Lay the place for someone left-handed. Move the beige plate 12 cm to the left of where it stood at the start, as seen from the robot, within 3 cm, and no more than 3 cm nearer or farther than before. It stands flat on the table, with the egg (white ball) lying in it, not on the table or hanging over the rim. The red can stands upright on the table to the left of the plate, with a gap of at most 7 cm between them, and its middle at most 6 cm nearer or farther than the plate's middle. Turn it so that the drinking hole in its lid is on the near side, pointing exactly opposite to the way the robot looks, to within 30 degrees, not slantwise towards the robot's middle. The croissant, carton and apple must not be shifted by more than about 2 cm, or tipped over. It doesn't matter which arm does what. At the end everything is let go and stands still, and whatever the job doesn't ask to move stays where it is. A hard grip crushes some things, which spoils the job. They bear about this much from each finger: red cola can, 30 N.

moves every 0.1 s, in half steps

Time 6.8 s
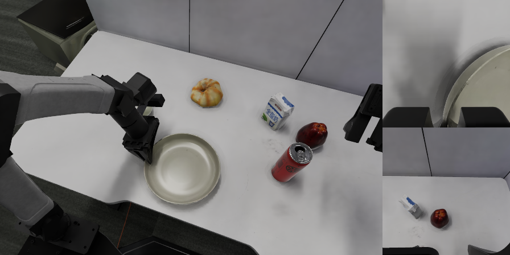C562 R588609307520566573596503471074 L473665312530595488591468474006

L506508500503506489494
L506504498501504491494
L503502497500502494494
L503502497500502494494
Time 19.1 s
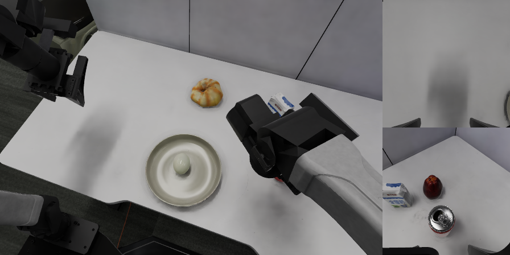C562 R555627298564567538551499414074 L424626338508594532598499479074

R491508490501518496500 L428456543523522499500
R496504495501512496500 L465470528517518501500
R501502496501506496500 L490482516511516501500
R501498497498504494500 L503490510506514500500
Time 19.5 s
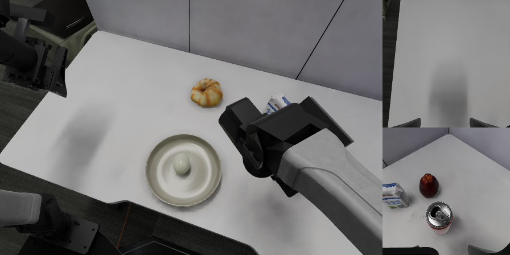C562 R554628298566567534546500411074 L417623341510592538596500474074

L502490508504510501500
L502490508504506501500
L502490508503506501500
L502492506
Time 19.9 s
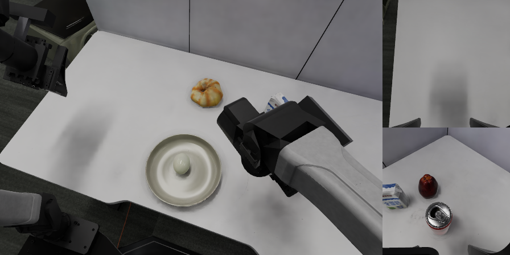C562 R554628297567566533546498411074 L417622342511591539596500471074

L499494504
hold
hold
hold
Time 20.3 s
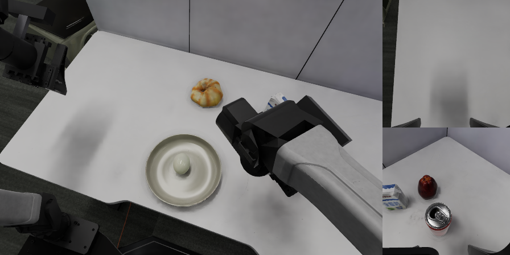C562 R554628297568565533546498411074 L417621342511591539595501470074

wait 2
R508514518503506501500
R516528537503512503500
R533546548505520503500
R545556553505524503500
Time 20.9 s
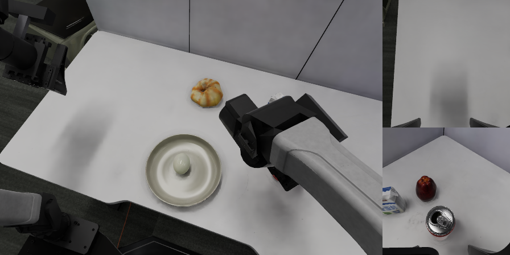C562 R557632301570565528540497408074 L417621342511591539595501470074

R552558544505524503500
R555560533505522503500
R548554518503516501500
R538546507498512501500
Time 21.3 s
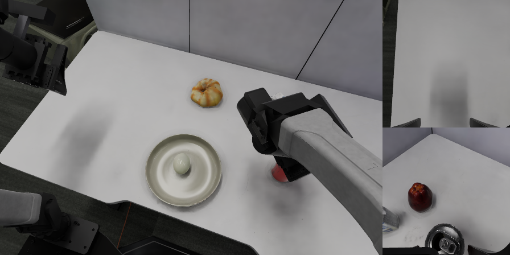C562 R565640306573565521528499404074 L417621342511591539595501470074

R521532501
R510522499
R507516496
R506514492
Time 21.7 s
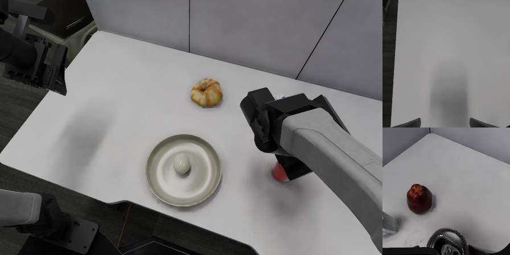C562 R566641308573565520526500404074 L417621342511591539595501470074

R508514491
R507514489
R506512492
R504508494
